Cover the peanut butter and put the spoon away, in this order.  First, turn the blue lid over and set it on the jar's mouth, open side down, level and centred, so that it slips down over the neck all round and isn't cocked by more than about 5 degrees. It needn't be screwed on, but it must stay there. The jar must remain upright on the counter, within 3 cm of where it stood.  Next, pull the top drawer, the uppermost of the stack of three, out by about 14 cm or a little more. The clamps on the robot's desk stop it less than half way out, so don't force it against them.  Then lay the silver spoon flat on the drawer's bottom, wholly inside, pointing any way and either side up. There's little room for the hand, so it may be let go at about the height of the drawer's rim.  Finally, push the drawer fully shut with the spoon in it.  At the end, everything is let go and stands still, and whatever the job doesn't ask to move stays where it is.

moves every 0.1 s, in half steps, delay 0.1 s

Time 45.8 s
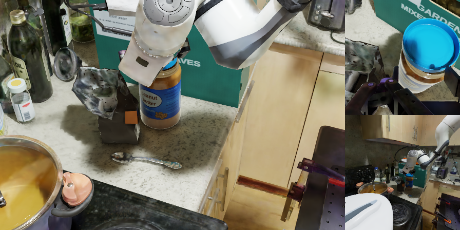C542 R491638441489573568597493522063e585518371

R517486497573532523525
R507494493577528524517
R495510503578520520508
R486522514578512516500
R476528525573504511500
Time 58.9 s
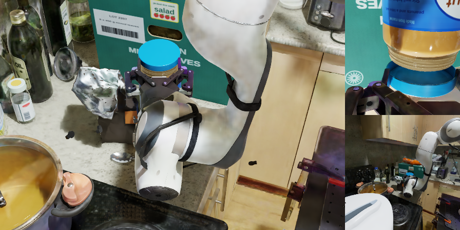C542 R495640451498488599400500498086e549542370

R497490504
R497490504
R497490504
R497490504
R495492503
R495496503
R496498501
R496498501
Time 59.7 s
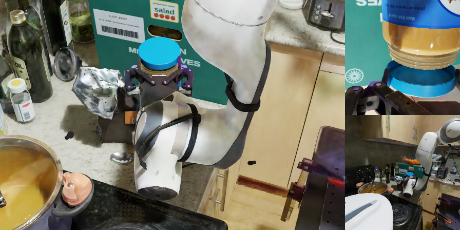C542 R495639452499486599400500499086e549543370

R496498501
R496498501
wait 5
R502510498
R503522496
R502526498
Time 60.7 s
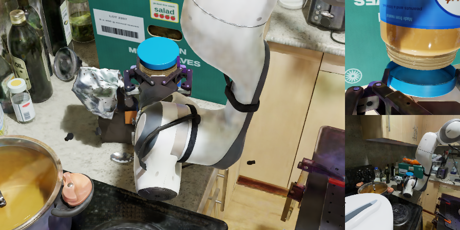C542 R494639452498485599400500498086e548543370

R500526500
R499516504
R498508510
R498504514
R499500518498502502490e505500523
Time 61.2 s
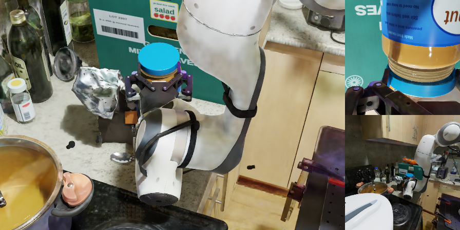C542 R495643452498485599400500498086e546546370

R500504514490502500490e514488524
R500508510484502500490
R499510506478500499490
R498512502472500498490
R500510502476500498490
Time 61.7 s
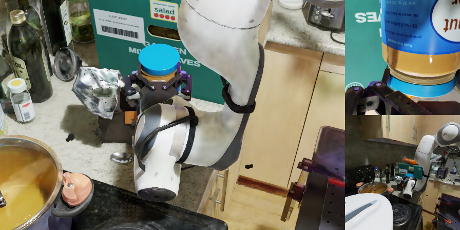C542 R495645454499489599400499499086e547545373

R500510498480498497490
R505510495484498498490
R505510493486498496490
R505510493488498496490
R507510493488498496490
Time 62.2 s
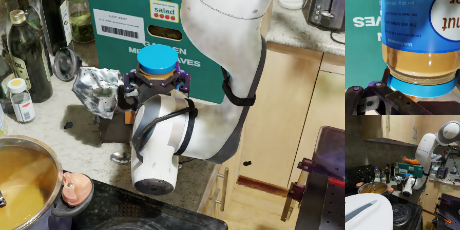C542 R494645455499494600400498499086e549544374

R505510493488498496490
R507510493488498496490
R507510493488498496490
R507510493488498496490
R507510493488498496490
R505510493488498496490
R507510493488498496490
R507508493492500499490
R505508493494500499490
R505508493
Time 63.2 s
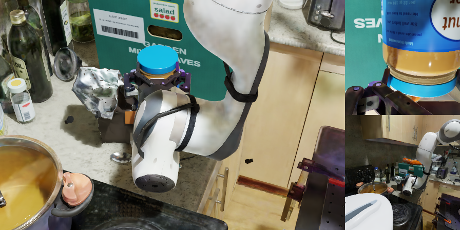C542 R494646455499497600400499499085e550542375

R505508493
R503504496
R500500500
R500500500496500497514
hold
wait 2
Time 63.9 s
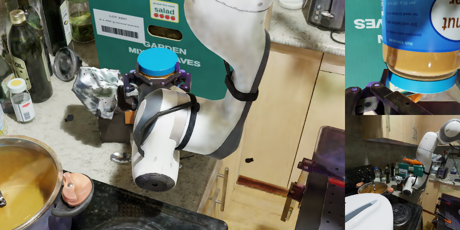C542 R494646455499498600400500499088e550542375

hold
hold
hold
hold
hold
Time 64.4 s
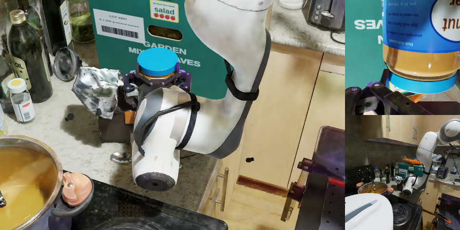C542 R494646455499499600400500499088e551541375

hold
R500496484
R501496468
R501496439500500488500
R504494420500498474500
R505486416503496442500
R508480420505492414500
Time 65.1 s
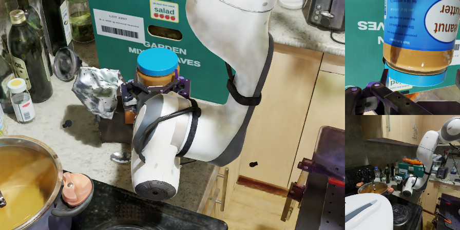C542 R493648447497503600400509497088e551540373

R513478431508488394500
R517480440510486384500
R529490446512482380492
R535500447512476380492
R545514446515466379483
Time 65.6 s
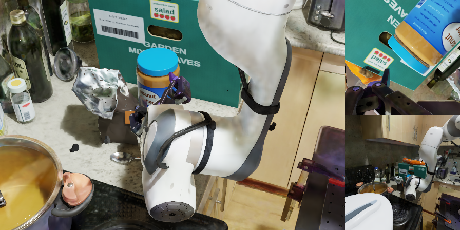C542 R494647435490506599430571489083e554536368

R548522449513456379489
R554528450513452379481
R558528452512450380490
R558526452514448381481
R556524454514448383489
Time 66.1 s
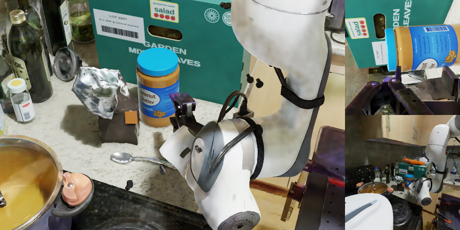C542 R505656424469518593515598486056e561530366

R555524456514448383481
R555524458514450383489
R553524462515446387481
R550524467515444391490
R546528479516438399485
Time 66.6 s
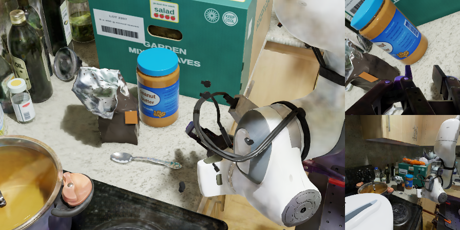C542 R517665415461541583582557510026e571524366

R544530489516434407493
R542534501515428413487
R543538507515426417492
R543540511514424421487
R541542512514424423492
